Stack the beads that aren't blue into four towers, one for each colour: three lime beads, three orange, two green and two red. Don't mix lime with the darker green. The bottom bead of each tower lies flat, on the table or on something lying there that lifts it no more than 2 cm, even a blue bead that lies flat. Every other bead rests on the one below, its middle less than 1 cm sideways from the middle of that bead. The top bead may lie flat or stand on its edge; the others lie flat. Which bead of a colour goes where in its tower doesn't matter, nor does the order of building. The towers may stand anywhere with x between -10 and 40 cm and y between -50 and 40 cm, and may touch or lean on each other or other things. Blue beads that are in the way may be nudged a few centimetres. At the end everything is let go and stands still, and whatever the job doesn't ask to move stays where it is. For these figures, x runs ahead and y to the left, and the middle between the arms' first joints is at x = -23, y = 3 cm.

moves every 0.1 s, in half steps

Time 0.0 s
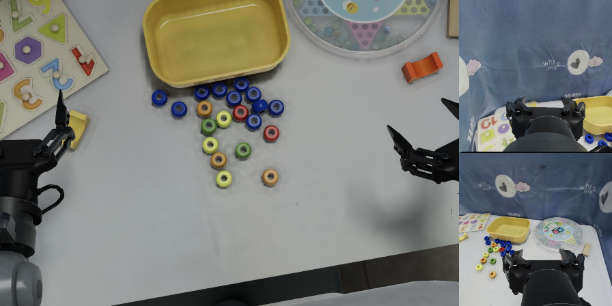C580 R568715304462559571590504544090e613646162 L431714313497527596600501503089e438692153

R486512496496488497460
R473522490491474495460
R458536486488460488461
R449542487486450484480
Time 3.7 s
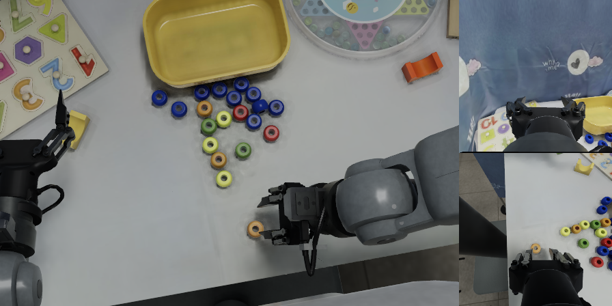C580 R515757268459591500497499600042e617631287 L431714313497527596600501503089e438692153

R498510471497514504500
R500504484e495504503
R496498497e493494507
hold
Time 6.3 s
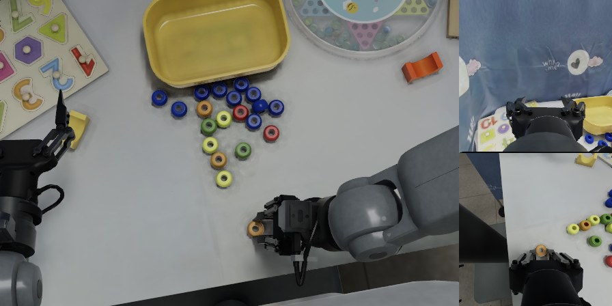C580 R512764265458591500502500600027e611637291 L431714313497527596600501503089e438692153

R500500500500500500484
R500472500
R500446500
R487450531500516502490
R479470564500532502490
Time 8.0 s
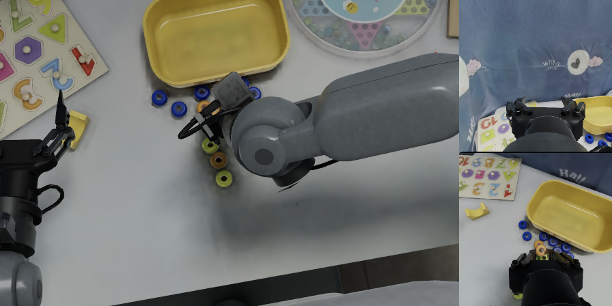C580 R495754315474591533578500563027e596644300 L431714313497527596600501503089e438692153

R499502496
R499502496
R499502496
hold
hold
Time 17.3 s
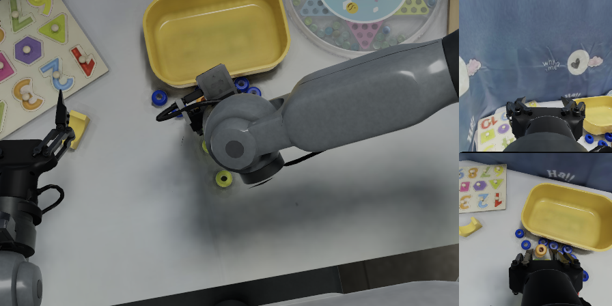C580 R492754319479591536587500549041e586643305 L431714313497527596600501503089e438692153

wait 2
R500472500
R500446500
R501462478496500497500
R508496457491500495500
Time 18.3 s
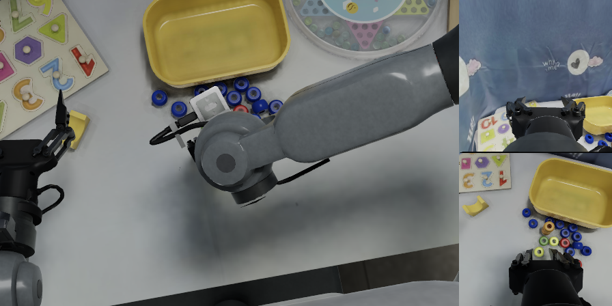C580 R495755303487596524587500549041e584644305 L431714313497527596600501503089e438692153

R503518482494500497500
R501508494
hold
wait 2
R497522504
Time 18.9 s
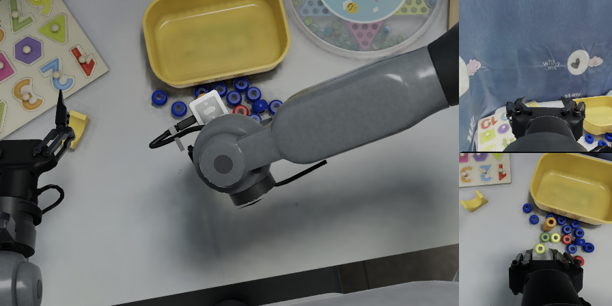C580 R495757301487597522587500549041e583645305 L431714313497527596600501503089e438692153

R495540505
R500538502
R500524498
R500514500
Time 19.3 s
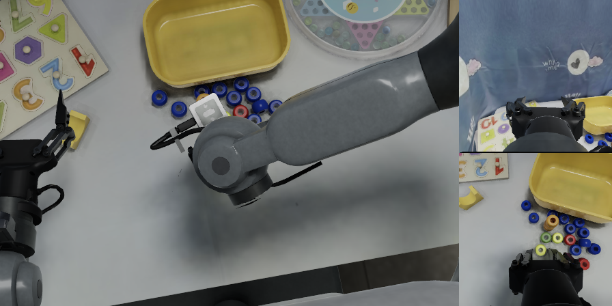C580 R495763302487597522587500549041e581648305 L431714313497527596600501503089e438692153

R498510500
R500506500
hold
hold
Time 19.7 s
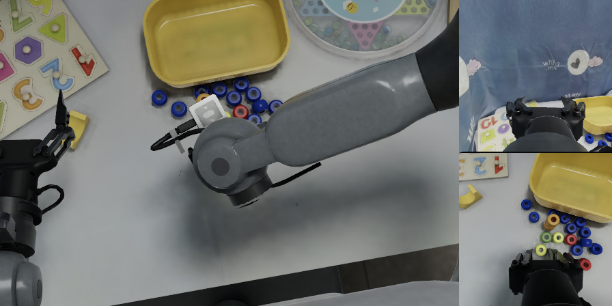C580 R495764302487597522587500549041e581648305 L431714313497527596600501503089e438692153

hold
R500500502500500500468
R500500500500500500468
R500500500500500500477
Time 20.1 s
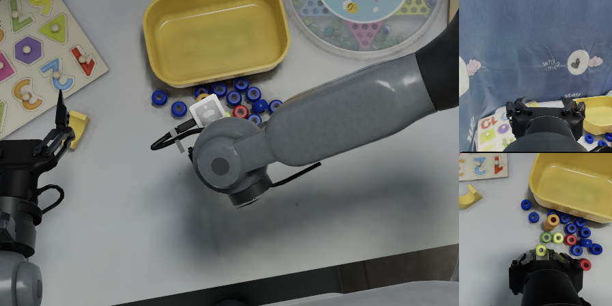C580 R495764302487597522587500549027e581648305 L431714313497527596600501503089e438692153

R500498500500500500484
R500498500500500500484
R500500500500500500483
R500472500
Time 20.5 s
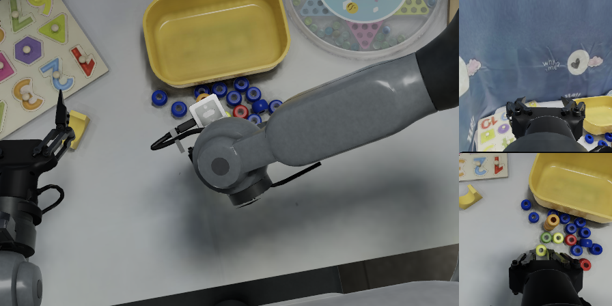C580 R495764301488597522587500549027e581648305 L431714313497527596600501503089e438692153

R500446500
R509444481502486502490
R522460461502472502490
R538478435500462500490
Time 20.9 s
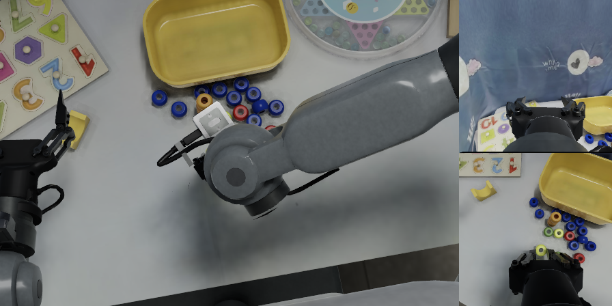C580 R497756295484597520580501561027e586643305 L431714313497527596600501503089e438692153

R543482427500460498490
R537492441498468498490
R526500459500478500490
R516502486502490500490
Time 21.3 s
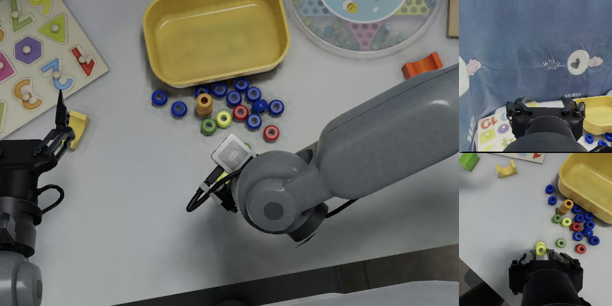C580 R502754284480597517566500575027e591640303 L431714313497527596600501503089e438692153

R509500493
R501498504
R499498504
R499498504
R499498504
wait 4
R490514511
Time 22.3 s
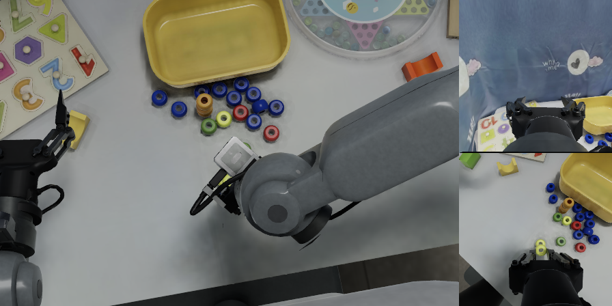C580 R503755285480597517565500576027e591639303 L431714313497527596600501503089e438692153

R479526521
R482526515
R492520501
R497514493
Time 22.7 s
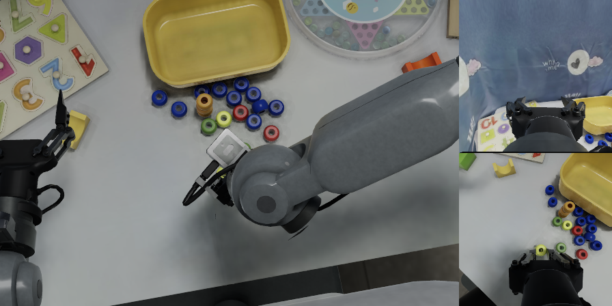C580 R500758288480597517565500576027e589641304 L431714313497527596600501503089e438692153

R499510494
R499506496
R499504496
R499504496
R499504494
R499502494
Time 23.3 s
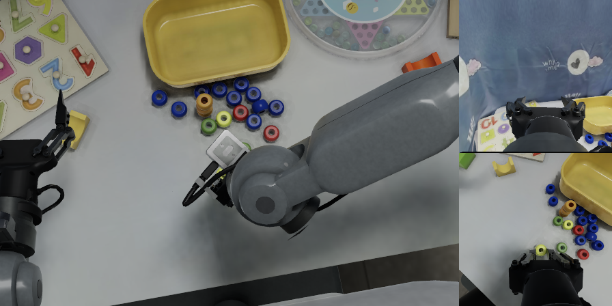C580 R500759288480597517565500576027e588642304 L431714313497527596600501503089e438692153

R501502496
hold
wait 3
R500500500500500500514
R500500500500500500509
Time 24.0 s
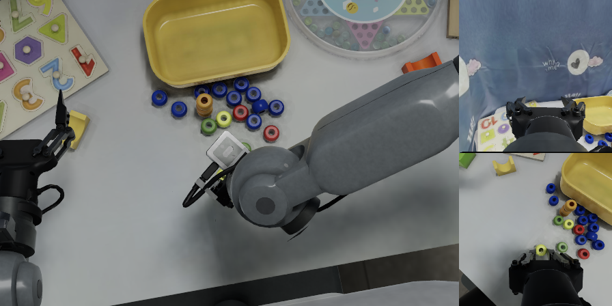C580 R500759287480597517565500576031e588642304 L431714313497527596600501503089e438692153

R500500500500500500507
hold
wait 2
R500472500
R500446500
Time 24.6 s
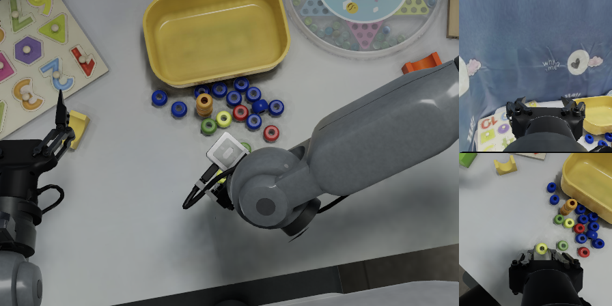C580 R501757286481597516565500576035e589640304 L431714313497527596600501503089e438692153

R497452522500484502500
R500476542502470502500
R509494564504462499500
R510502568502458498500
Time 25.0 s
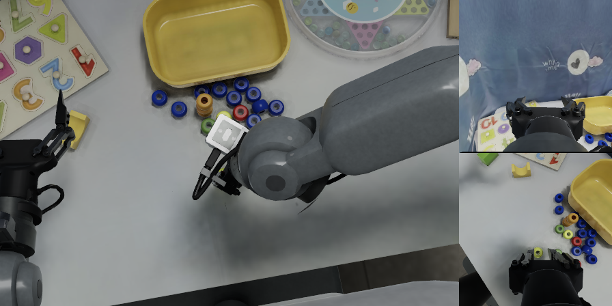C580 R499753291476597509544502590035e592631304 L431714313497527596600501503089e438692153

R508504572502458498500e484422510
R510504572504458499500e468416513
R509504574506454499500
R510506572504454499500
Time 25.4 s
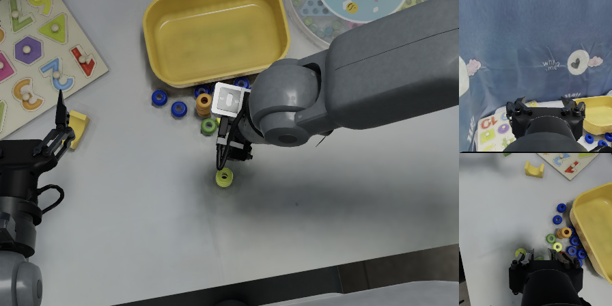C580 R500755302474596501513502599035e587619306 L431714313497527596600501503089e438692153

R511508566502458498500e446440512
R505508561504460499500e437444515
R509508552507468497500
R505508537504478499500
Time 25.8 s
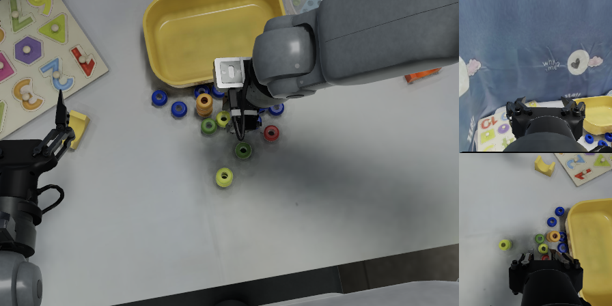C580 R501757311474596496487501599035e579612308 L431714313497527596600501503089e438692153

R503504519500488498500
R502500512e486492502
R499498508
R499498506
